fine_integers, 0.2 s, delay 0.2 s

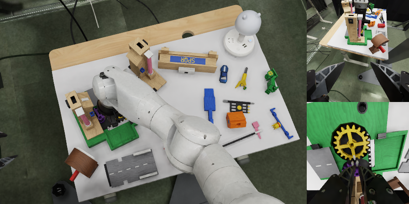R 461 34 66, -1 20 -98, -100 -4 0, 7. L 390 327 222, 15 -61 -78, -97 -25 1, 69. Camera 83 -37 1230, 31 -8 -95, -26 -96 0
46055,3380,6638,-21640,20712,2129,744,38979,32741,22166,20752,-16124,7254,6935

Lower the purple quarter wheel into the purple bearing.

46030,3428,5740,-21635,20729,2178,0,38973,32741,22169,20752,-16122,7257,6985
